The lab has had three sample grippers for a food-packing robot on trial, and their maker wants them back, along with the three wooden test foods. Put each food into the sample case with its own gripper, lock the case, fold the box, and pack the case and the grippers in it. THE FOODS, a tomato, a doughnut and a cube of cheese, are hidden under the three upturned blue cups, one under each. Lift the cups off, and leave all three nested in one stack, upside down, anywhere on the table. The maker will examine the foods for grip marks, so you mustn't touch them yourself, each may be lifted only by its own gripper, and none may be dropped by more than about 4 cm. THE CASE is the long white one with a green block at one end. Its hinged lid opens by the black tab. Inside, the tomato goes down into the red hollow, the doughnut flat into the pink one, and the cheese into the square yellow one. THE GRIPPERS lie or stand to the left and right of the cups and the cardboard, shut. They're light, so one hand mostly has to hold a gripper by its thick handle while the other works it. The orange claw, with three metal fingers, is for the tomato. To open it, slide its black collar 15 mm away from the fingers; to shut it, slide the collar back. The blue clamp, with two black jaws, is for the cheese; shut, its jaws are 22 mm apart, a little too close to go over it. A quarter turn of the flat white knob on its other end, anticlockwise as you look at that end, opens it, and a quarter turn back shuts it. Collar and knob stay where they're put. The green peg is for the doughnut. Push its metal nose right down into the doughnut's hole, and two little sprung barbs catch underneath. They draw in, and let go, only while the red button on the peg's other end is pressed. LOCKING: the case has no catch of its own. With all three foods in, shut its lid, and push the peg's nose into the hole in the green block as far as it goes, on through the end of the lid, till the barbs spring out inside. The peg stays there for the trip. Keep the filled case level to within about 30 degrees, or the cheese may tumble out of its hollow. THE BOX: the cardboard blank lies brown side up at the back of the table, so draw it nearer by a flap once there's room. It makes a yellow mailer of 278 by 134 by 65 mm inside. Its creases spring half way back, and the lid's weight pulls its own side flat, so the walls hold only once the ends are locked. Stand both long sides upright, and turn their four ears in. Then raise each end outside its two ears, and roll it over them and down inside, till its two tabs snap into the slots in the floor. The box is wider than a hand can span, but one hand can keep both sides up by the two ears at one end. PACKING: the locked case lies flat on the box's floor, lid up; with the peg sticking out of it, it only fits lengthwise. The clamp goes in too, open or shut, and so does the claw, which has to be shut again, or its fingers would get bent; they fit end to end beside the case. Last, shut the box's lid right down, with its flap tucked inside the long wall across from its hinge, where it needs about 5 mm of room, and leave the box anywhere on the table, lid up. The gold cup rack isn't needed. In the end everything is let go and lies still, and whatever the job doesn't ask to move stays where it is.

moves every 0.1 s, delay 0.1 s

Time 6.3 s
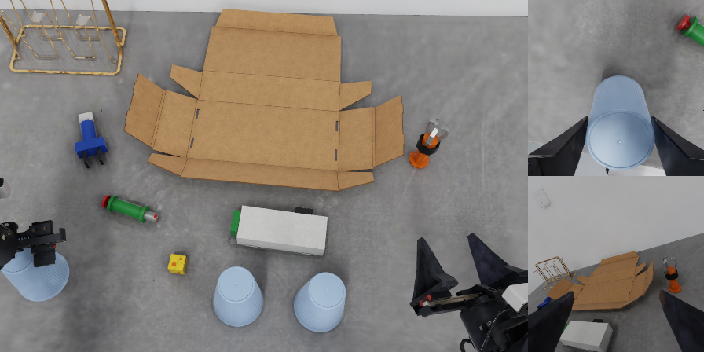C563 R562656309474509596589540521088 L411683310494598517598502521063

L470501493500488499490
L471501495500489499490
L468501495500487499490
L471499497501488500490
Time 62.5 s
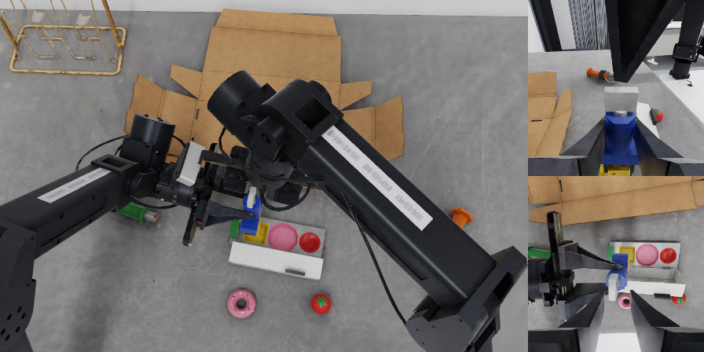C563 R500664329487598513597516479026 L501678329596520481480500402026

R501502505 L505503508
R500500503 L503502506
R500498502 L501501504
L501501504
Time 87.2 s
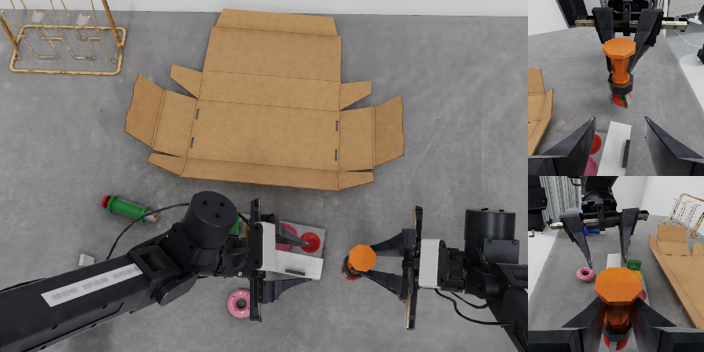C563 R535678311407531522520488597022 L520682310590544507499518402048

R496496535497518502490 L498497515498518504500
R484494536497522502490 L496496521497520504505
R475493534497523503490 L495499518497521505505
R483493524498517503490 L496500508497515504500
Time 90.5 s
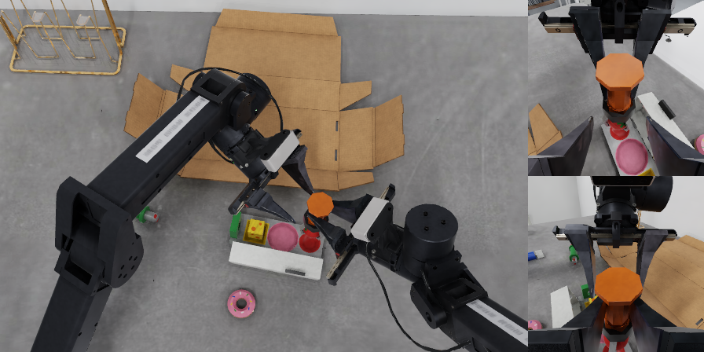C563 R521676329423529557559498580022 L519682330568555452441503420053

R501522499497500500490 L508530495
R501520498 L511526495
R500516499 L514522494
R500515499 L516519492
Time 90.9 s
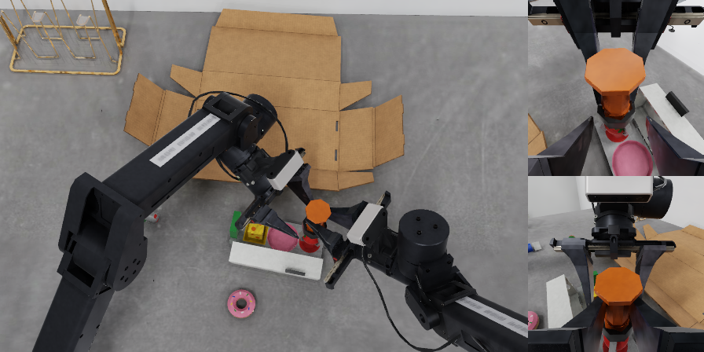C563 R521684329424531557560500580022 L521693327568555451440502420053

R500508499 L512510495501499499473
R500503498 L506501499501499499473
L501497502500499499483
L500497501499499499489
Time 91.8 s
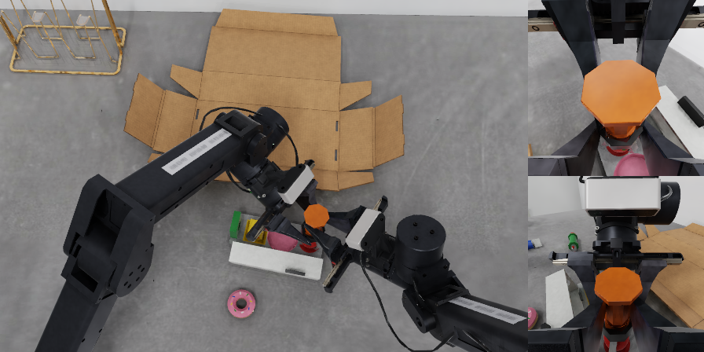C563 R521686329423530556559500581022 L525697325568555451440503420037

R501502500 L500481500
R501503500 L500485499
R501503500 L500490499
R501492499 L501482499
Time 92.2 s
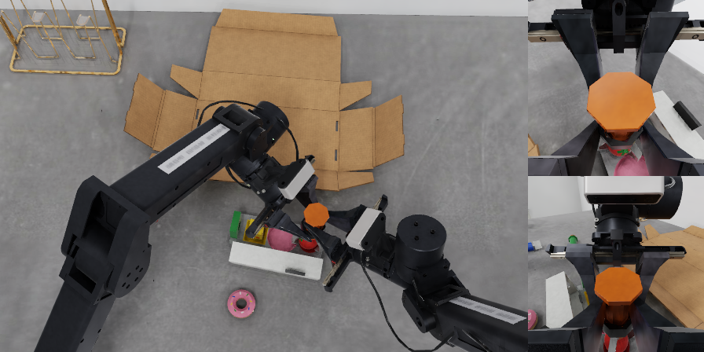C563 R521686329423529556559500581022 L525694325568555451440503420037

R501481499 L501471499
R501475499 L500465499
R501475499 L500465499
R501486499 L500481499
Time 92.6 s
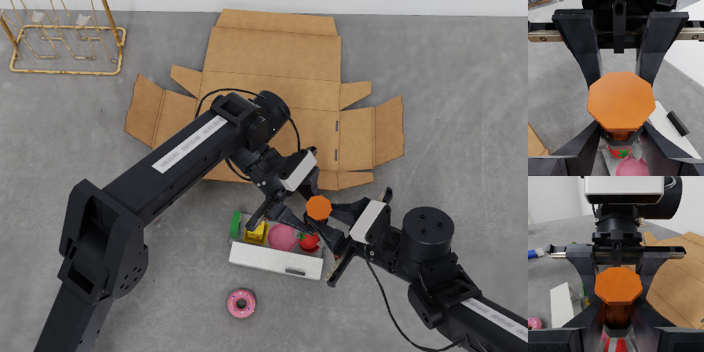C563 R521679329423529556559500581022 L525687325568555451440503420037

R501497499 L500497499
R501503500 L500507500
R500502500 L500511500
L499513502
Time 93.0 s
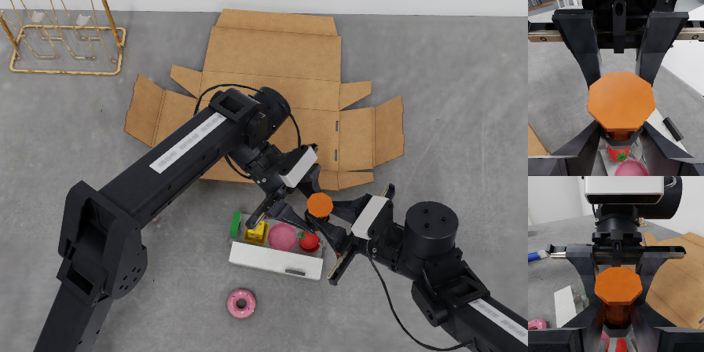C563 R521676328423531556559501581022 L525684325569553450440502420037

R500498502 L499514502
R500498502 L499509502
R500498501 L499505502
R500497501 L499503502
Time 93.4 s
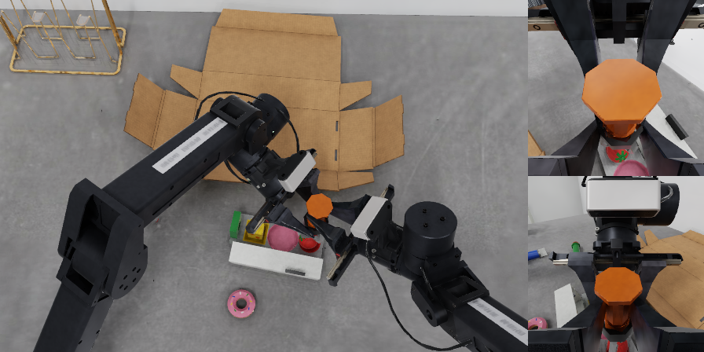C563 R521676328423531555559501581022 L525687324569553450441502420037

R500497502 L499504502
R500497501 L499503502502500501517
R500497501 L499503502502500501517
R499498500 L499503502501500501513
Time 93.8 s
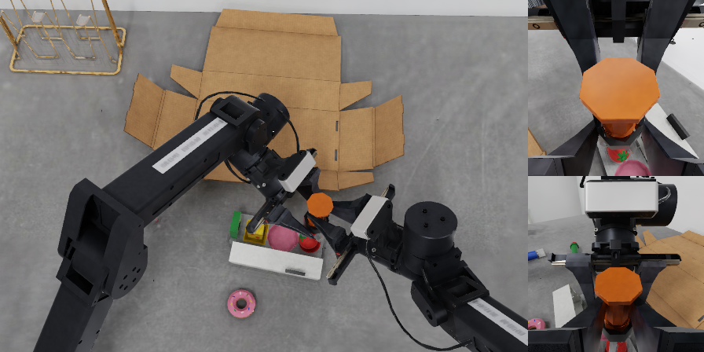C563 R522676329424531557560500580022 L525687325569553451441503420046

R498500498 L499502501
R498500497
R499501498
R499501498
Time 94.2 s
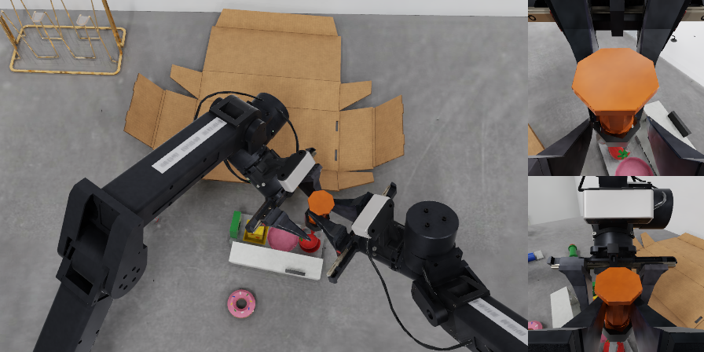C563 R522675329424530557560500580022 L525688325569554451441503419053

L495497503
L491493505
L490492507
L491493506
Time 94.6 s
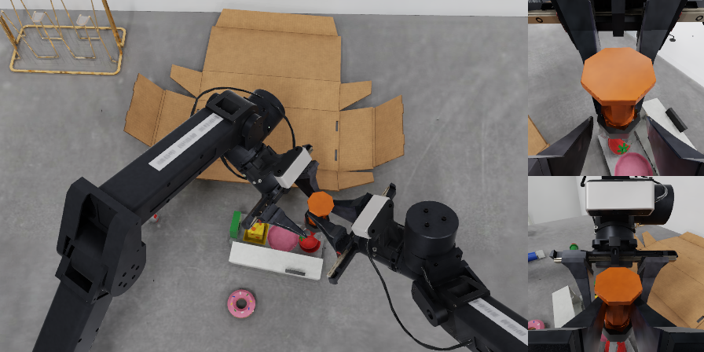C563 R522675329423531557560500580022 L523686327569554451441503419053

L493496503
L494496502
L495496503
L495495504
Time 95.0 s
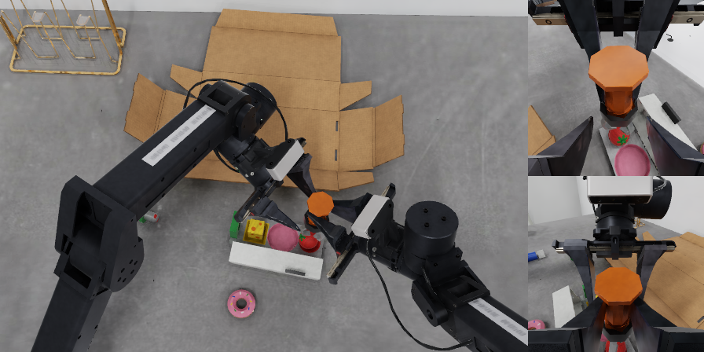C563 R521675329423531556559500580022 L521685328569554451441503419053

L495496503
L496497502
L498499500
hold
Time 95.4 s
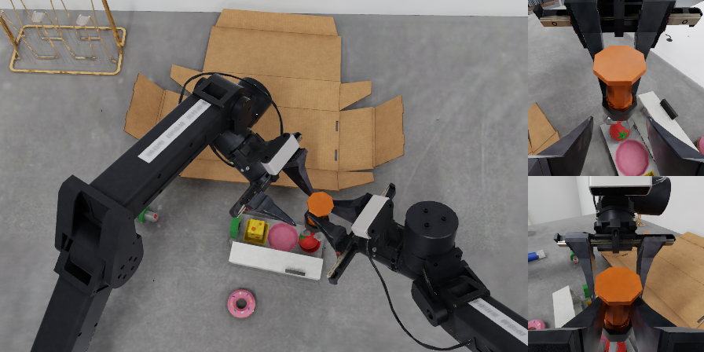C563 R521675329423531556559500580022 L519683329569554451441503419053

hold
hold
R503491497497500496490 L495494500497497504500
R506482493495499492490 L490489501494493507500
R511487489493498486490 L485490503491488509500
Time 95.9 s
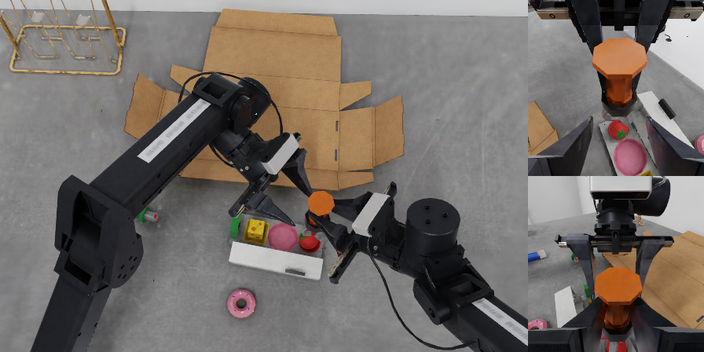C563 R522672328424533556559500581022 L518683329568554451442500419053

R514502486490498482490 L482495504490485510500
R516511484488498480490 L482501504490484512500
R516511483489497479490 L483503504490485512500
R517511483490497479490 L483502504490485511500
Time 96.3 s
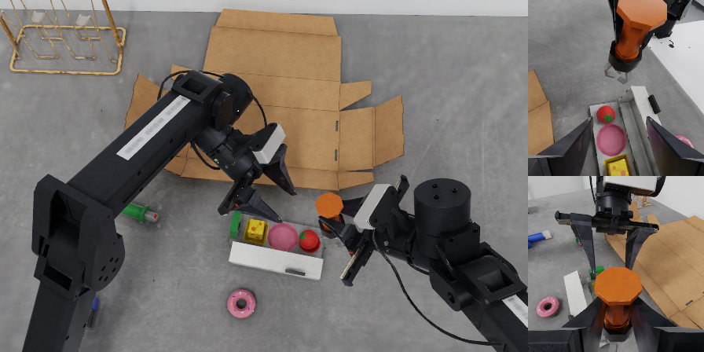C563 R526669324430552549556498583022 L512682330568558456458482411053

R517511483490497480490 L483503505489484511500
R517512483490497480490 L482502505489484511500
R516513483489496480490 L483502505489484511500
R516515483489496480490 L483502504490484511500
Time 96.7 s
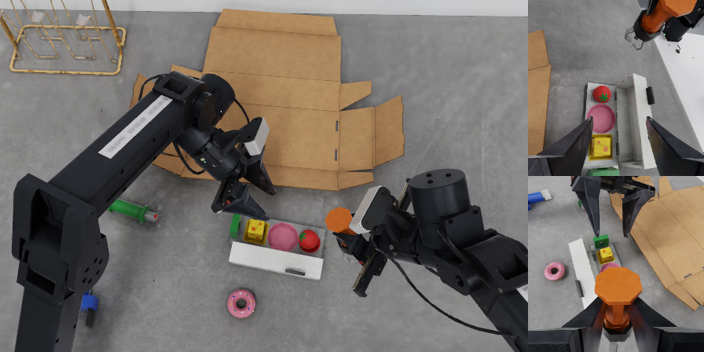C563 R530671319441570540552495585022 L506684332568562460476467409053

R517516483490497480490 L483502504490484511500
R517517482490497480490 L483502504490484511500
R517516483490497480490 L482502505490484510500
R518518483490497480490 L482502505490484510500
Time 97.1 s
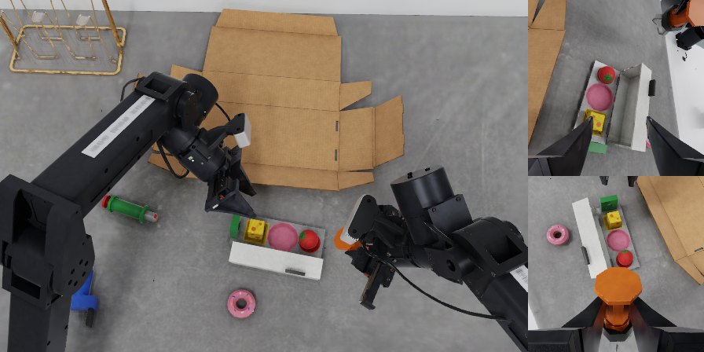C563 R536676313461588527546494588022 L498685333566567464503451413053

R518519483490497480490 L482502504490483510500
R518520483490497480490 L483503504490483510500
R518520483490497480490 L483502505491483509500
R519521483490497480490 L483502505491483509496
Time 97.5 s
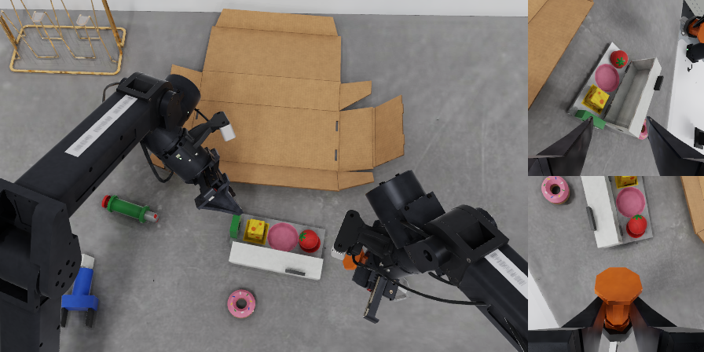C563 R541682307482597515541494591022 L491687334563570468527441424053

R519522483489497480490 L482502505491483509500
R519524483489497480490 L483502504491483509500
R519525482489497479490 L482503504491483509500
R520527481490497479490 L482502505491482509500
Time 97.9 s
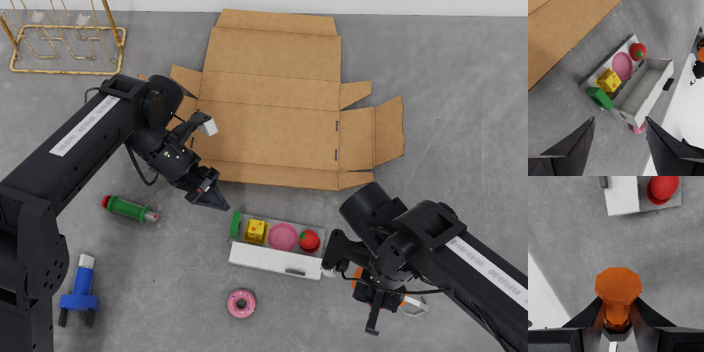C563 R545690302503600503535496594022 L484689335561574472548437439050

R521529481490497479490 L482502505491482509500
R518531485492498483490 L483502505491482509500
R514532489494499487490 L483503504491482508500
R509530494497500492490 L482503504491482508500
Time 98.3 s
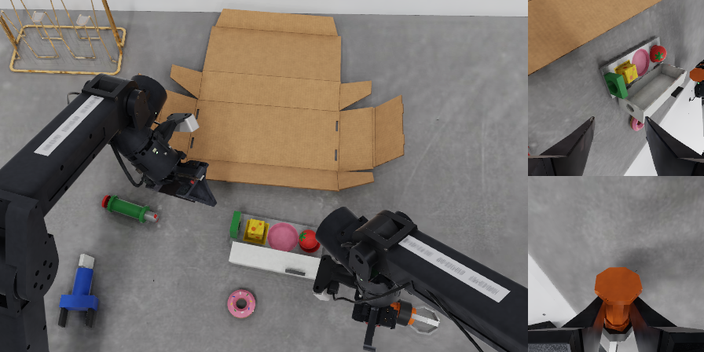C563 R550701297524597493531500595022 L478690336558577475567437460050

R506528497498500495490 L482502505492482508500
R505517498499500497490 L482502505492482509500
R505507498 L482502505492482509500
R506501497 L482503505492481508500
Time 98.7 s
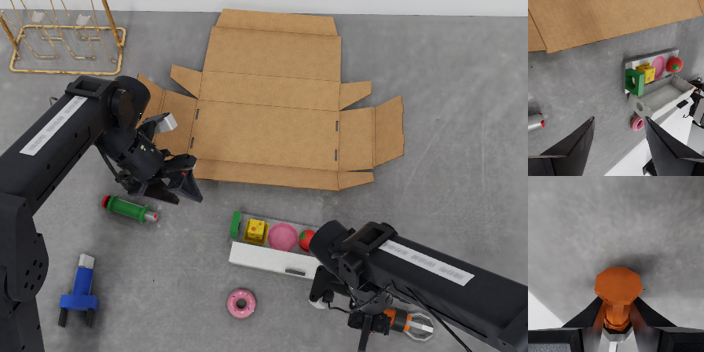C563 R551709296527596491531500595022 L471692337555581478579441484050

R506501497 L482503504492481508500
R506501497 L482503505492481508500
R505500497 L482502505492481508500
R503500498 L481503505492481508500
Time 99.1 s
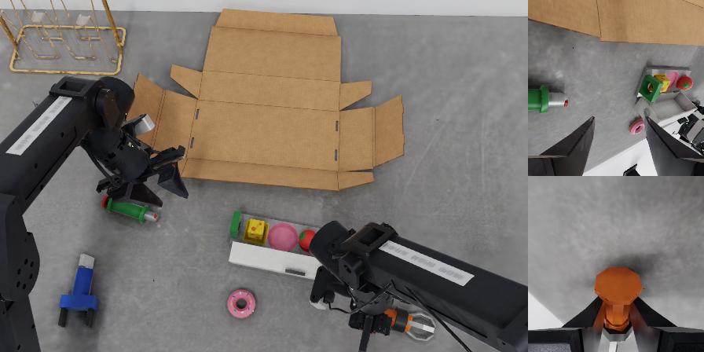C563 R551709296528596492530499595022 L465693338552583480586449510050

R502500498 L481503504492481508500
R502500499 L481503504493481508495
L481502505493481508495
L481502505493480508500
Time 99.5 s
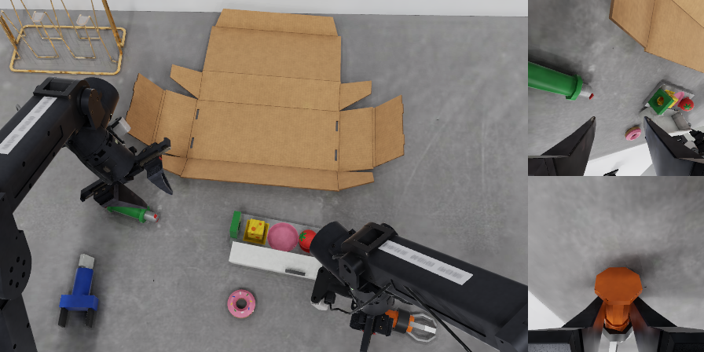C563 R552710296529595491531500595022 L458695339548586482585460535047

L481503505493480507500
L481503504493480507500
L481503504493480508500
L481503504493480508500
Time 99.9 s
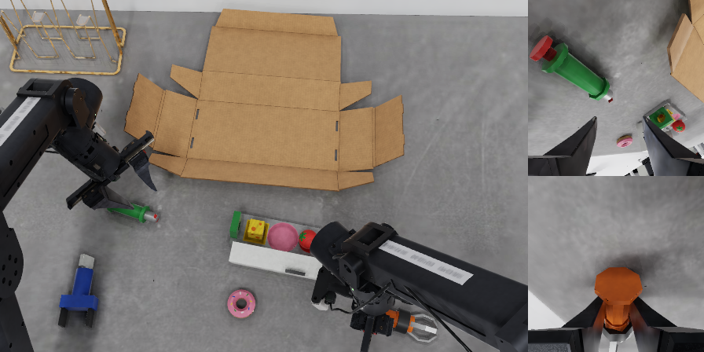C563 R552710296529595491531500595022 L451696340545588485576471558045

L481503504493480508500
L481503504493480508500
L481503504493480508500
L487502503496487505500
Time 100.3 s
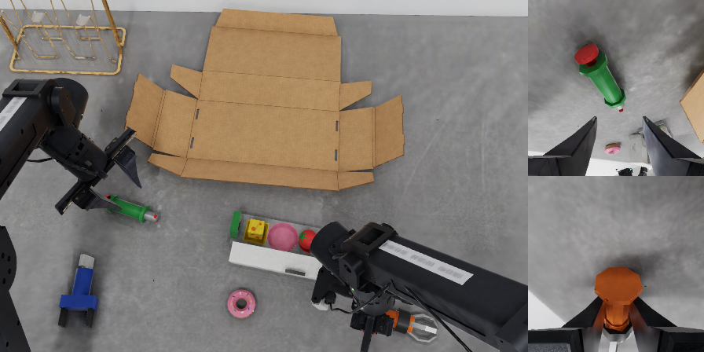C563 R552710296529595491531500595022 L445698341541590486562484577045

L488502503496489505500
L488503503496489505500
L487503503496488505500
L490501503498492504500
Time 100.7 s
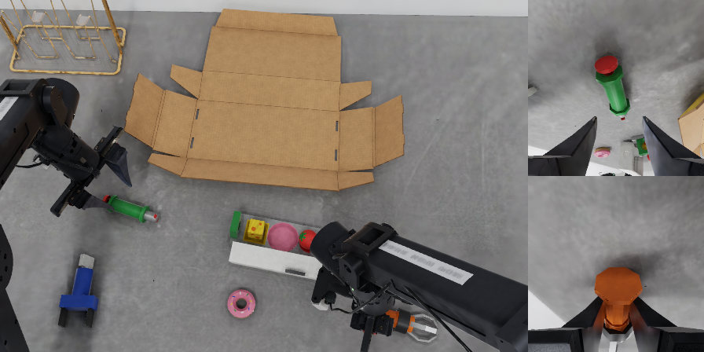C563 R552710296529595491531500595022 L441698342539591487550491586045

L492501502498493504500
L491501503498492504500
L489502503497491504500
L489502503497491505500
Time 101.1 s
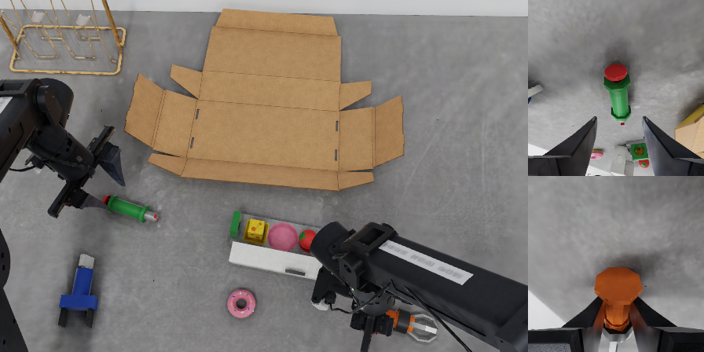C563 R552710296529595491531500595022 L438699342537592487542496591045

L491501502497492504500
L494500501499495503500
L496500501500498502500
L497500501
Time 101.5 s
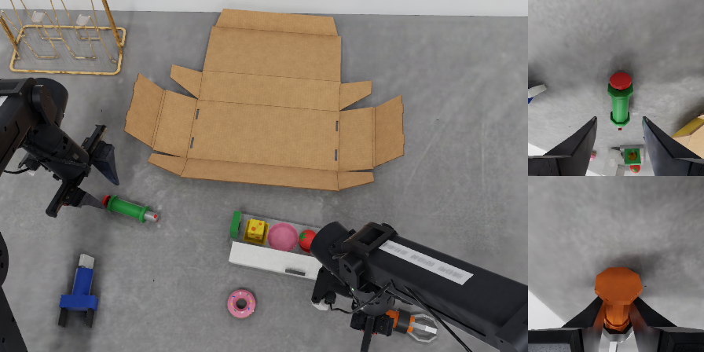C563 R552710296529595491531500595022 L436699343536592487535499594045

L497500501
L497500501
L498500501
hold
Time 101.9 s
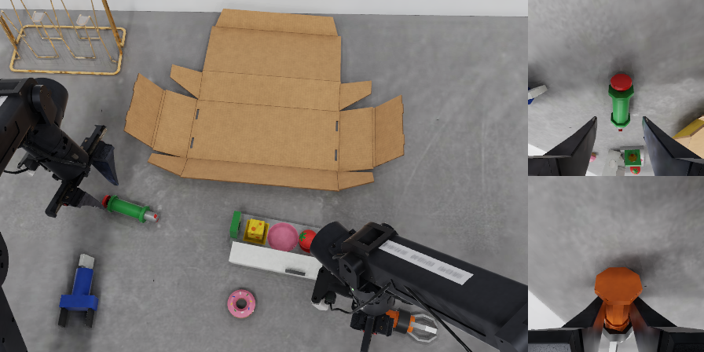C563 R552710296529595491531500595022 L436700343535593487535500594045

hold
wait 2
R500500500500500500518 L504510499
R500500500500500500518 L508522498
R495486502501500501514 L510526498
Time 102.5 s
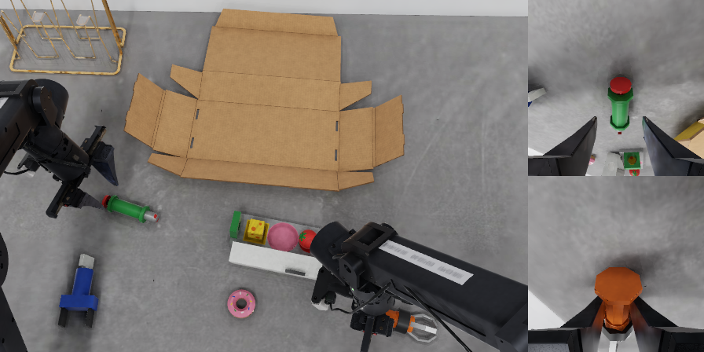C563 R552710296530595491531500595030 L436702343535593488534500594045

R489472505501501503500 L510524499
R485463507502501504500 L508522499500501501500
R490476502500501503500 L505515499
R487480506502501509493 L503508499499500500460
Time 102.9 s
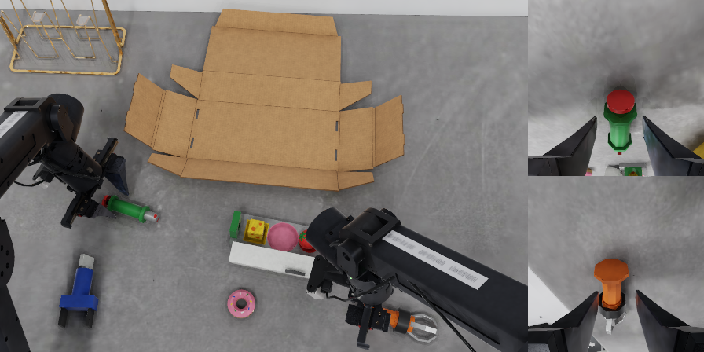C563 R549700298527596493531498595038 L439709342534593488535499594045

R482478514504502516493 L502503499499500500460
R483482513505501514495 L501503498499500500467
R485487511504500513492 L503488497501502500478
R483488513504500514492 L504473495502503499478
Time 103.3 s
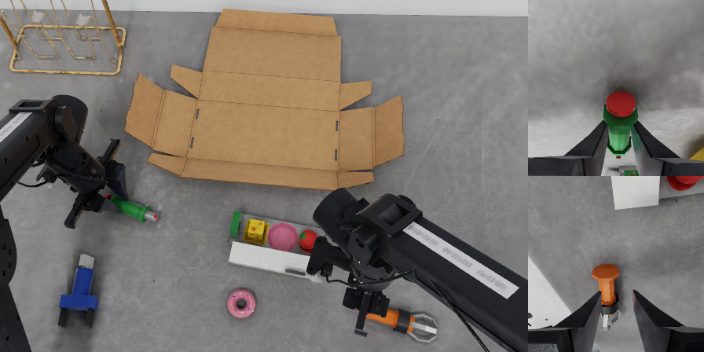C563 R545694302515599496533499594030 L439710342534593488535499594022

R482485516505501515495 L505466495503504499478
R479483519507501518492 L510474493508509499490
R476480521508501521492 L514483490512513498490
R473477524509501523488 L516490489514516498490
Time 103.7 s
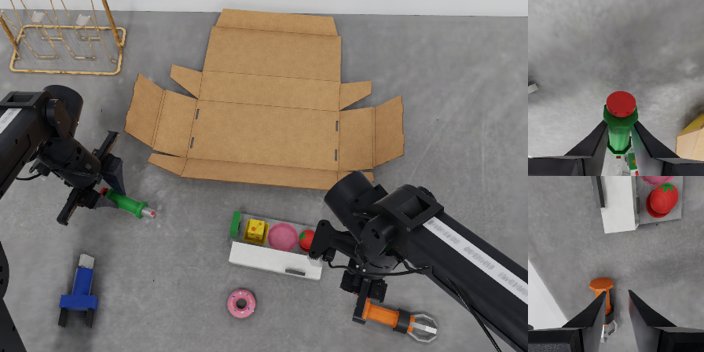C563 R540689307498600501535500594020 L441700340533594493541493591022

R473475525509500523492 L516494491516516498490
R473475524509500523493 L517495492517516498490
R473474524509500524500 L517495493517517498490
R473474525509500524500 L517495493517517498490
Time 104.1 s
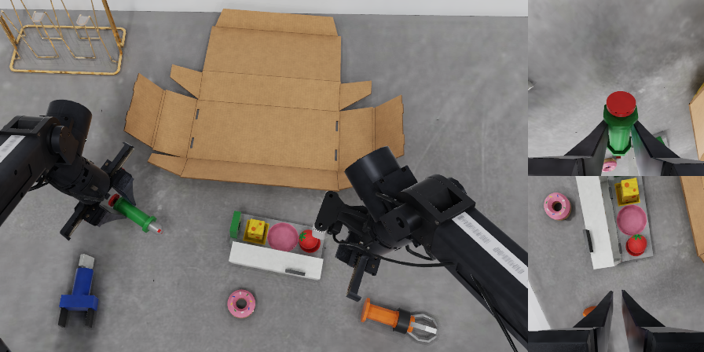C563 R532682314473596511538500593007 L446698336533594503557477579022

R473472526510501524500 L517495493517517498490
R473471525510501523495 L518494493517516497490
R473470525510501524495 L518493494518516497490
R481479517507500516500 L518493494518517497490
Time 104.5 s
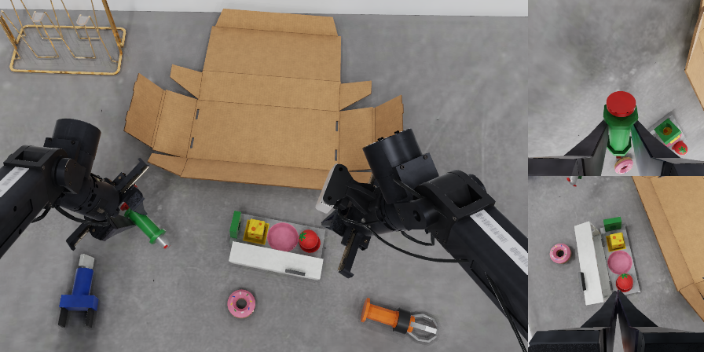C563 R525674323449584520540501592000 L452697332536592514570463561022

R489488509504499509500 L518493494518517497490
R494494503502499504500 L518493493518517497490
R495494502502500503500 L519492493518517498490
R496495502502500503500 L519492494518517498490
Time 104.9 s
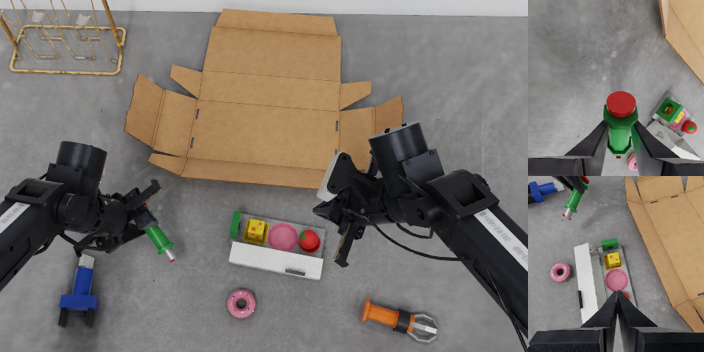C563 R522671325443579523540502592000 L457696328541588524579452539022

R496495502502499503500 L519492494518517497490
R497495502 L519492493518517497490
R498497501 L520491493519518497490
R499498501 L519490493519518497490
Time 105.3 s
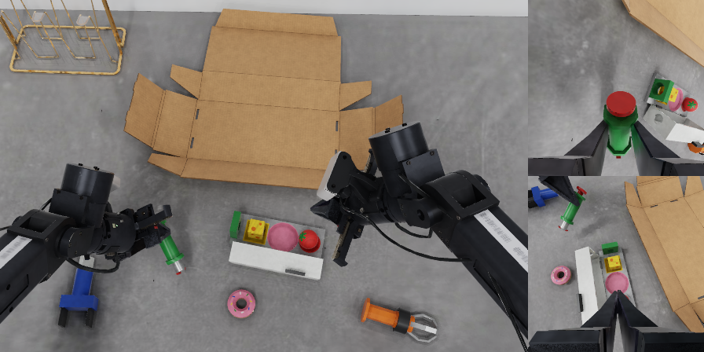C563 R521671326441577524540502592000 L463695324548582532584447513022

R499498501 L519490493519517497490
L520490493519517497490
L520490493519518497490
L520489493519518497490
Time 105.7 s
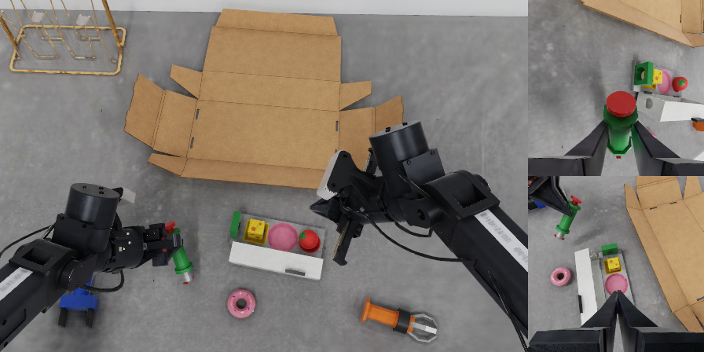C563 R521670326440577524539502592000 L468694320555575537583446486022

L520489492519518497490
L520488491519517497490
L520488491519517496490
L520488491519518496490
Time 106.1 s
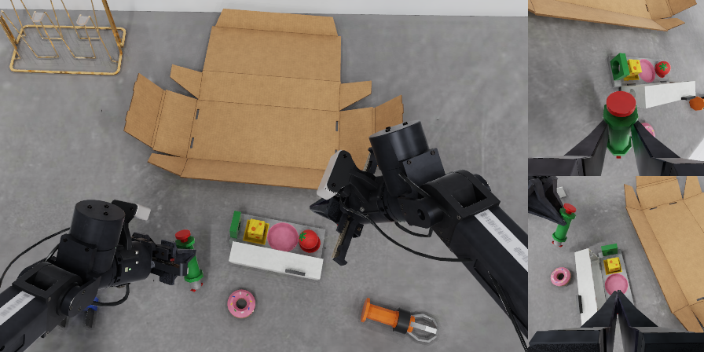C563 R521670326440577524539502592000 L474692316564566539577450460022

L520488491519518497490
L520488490519518497490
L519488490519518496490
L519488490519518496490
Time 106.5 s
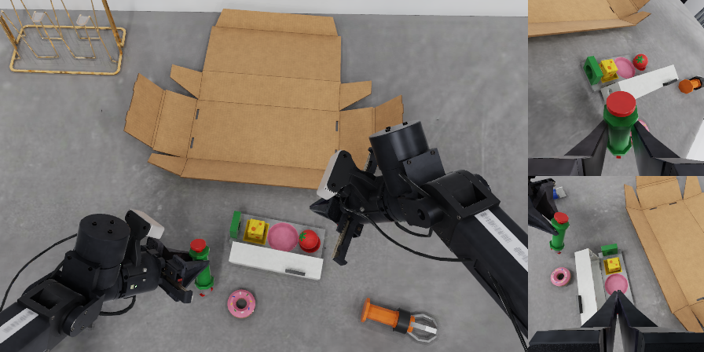C563 R521670326440577524539502592000 L480690312572558538566459437022

L520487489520518496490
L520487489520518496490
L520487489520518496490
L519487488519518497490
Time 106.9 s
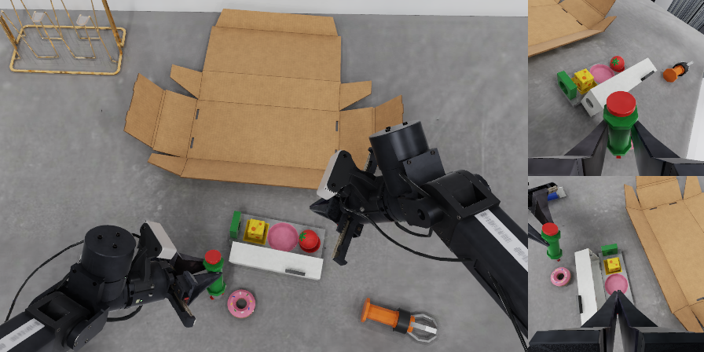C563 R521670326440577524539502592000 L486689308580550533551472419022

L519488487519518497490
L518489488518517497490
L516491489516515496490
L513491491514512496490
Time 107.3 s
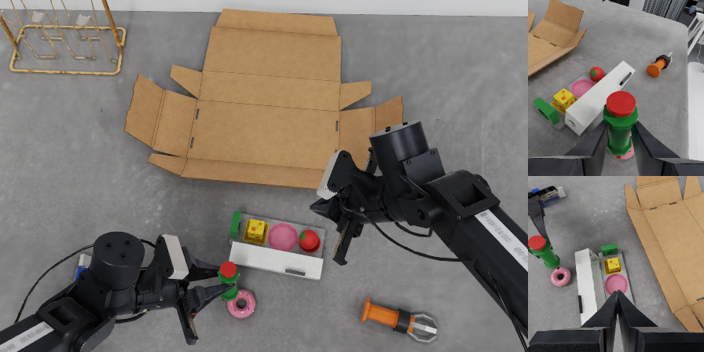C563 R521670326440576524539502592000 L491687304586543526534488407022

L510494493510510497490
L508496494508508497490
L507499494507507497490
L508499494507507497490
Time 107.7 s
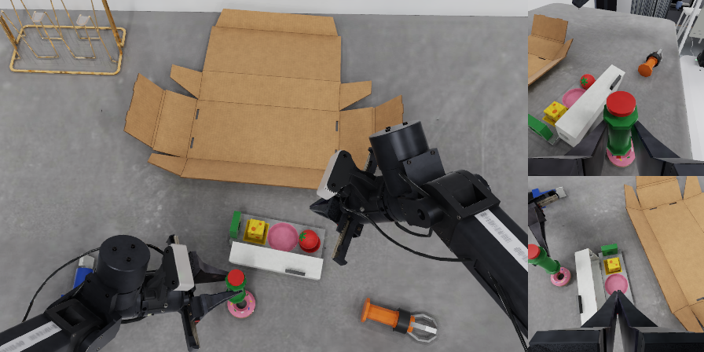C563 R521670326440576524539502592000 L494687302588541523526496404022

L508499495507507497490
L506496496506505497490
L504494497504504497490
L503493498503503497490
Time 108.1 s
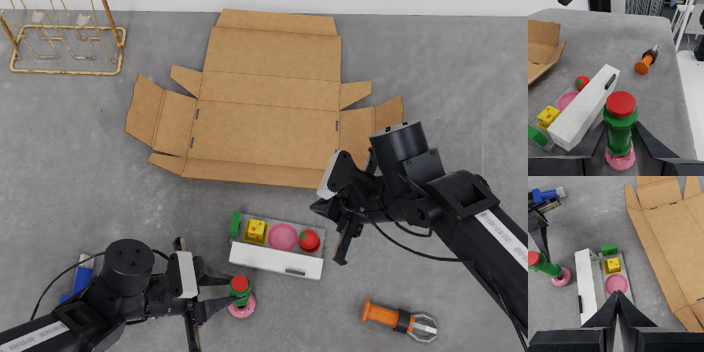C563 R521670326440576524539502592000 L495689301590539520522501402022

L503494498503503497490
L503494498502503497490
L503494497502503497490
L502496498502502498490
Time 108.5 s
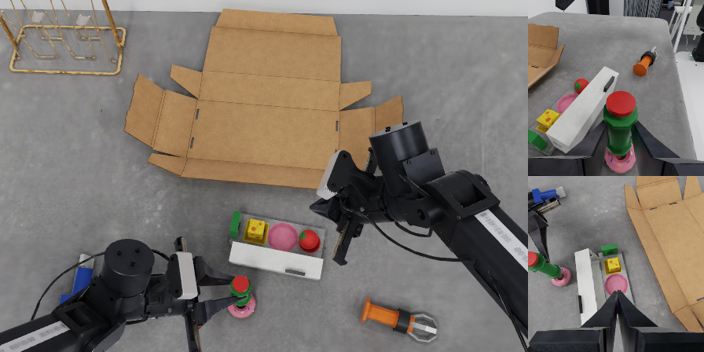C563 R521670326440576524539502592000 L496689301591538519520502402022

L501497499
hold
hold
hold
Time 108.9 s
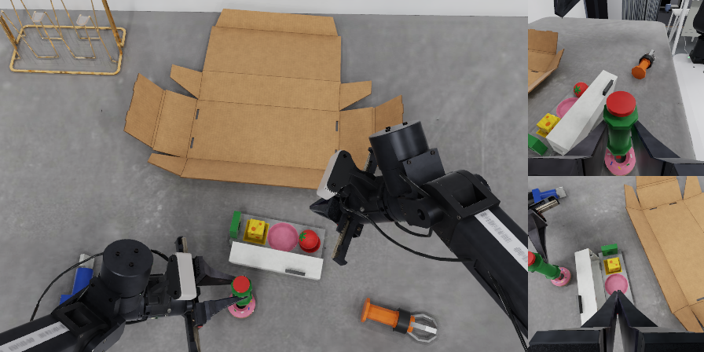C563 R521670326440576524539502592000 L496688300591537519519503402022

hold
L499500500499500500490
L497499499498500499490
L497505499
L497511499
L499513500
L500510501
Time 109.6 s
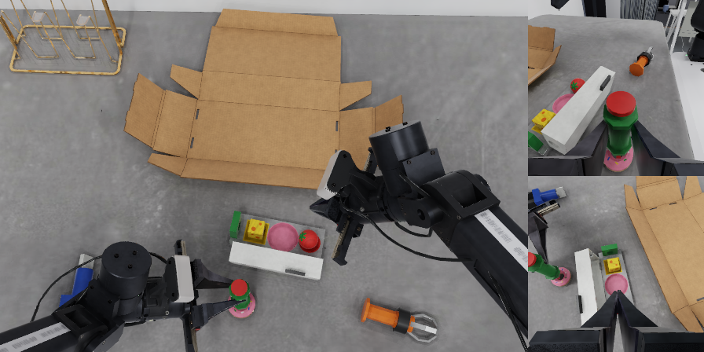C563 R521670326440576524539502592000 L495690300591536518518501402022

L498507501
L496505501
L499506499
L502507498
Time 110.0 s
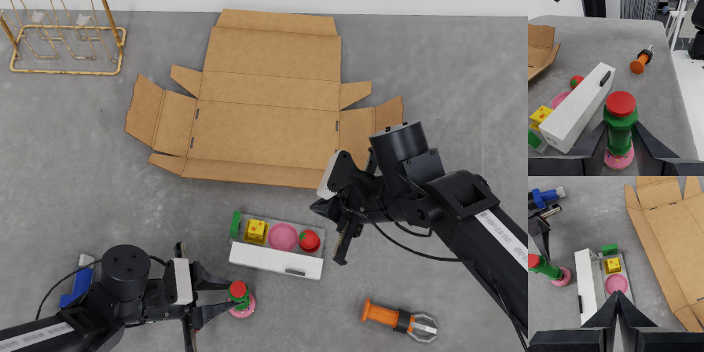C563 R521670326440576524539502592000 L495692300592535518518502402022

L502508501
L502509503498498502490
L499509504498498502490
L495510505497498503490
